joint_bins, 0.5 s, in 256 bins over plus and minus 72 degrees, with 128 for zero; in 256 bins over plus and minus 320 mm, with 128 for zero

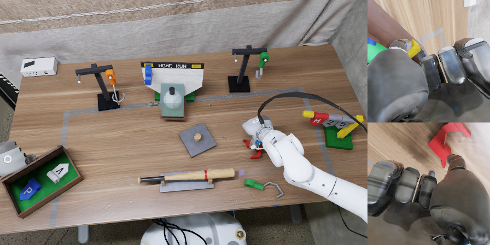R joints -31 -63 -52 -122 -46 -36 46, 528 -242 56, -1 -25 -97, -100 7 -1, 38, tips -52 -136 240, -48 -183 240, -21 -138 141, 0 -139 138, 20 -145 131. L joints 54 75 -10 -77 115 -60 48, 496 549 175, 49 34 -80, 60 -80 2, 17, tips -49 148 233, -48 174 234, -21 140 139, 0 142 135, 20 148 127. Camera 115 69 1030, 47 -6 -88, -13 -99 0

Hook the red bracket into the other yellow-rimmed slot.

125 130 126 133 127 128 123 111 128 128 128 128 128 128 128 128 128 128 128 128 128 128 128 111 128 143 134 133 124 133 0 128 128 128 128 128 128 128 128 128 128 128 128 128 128 128
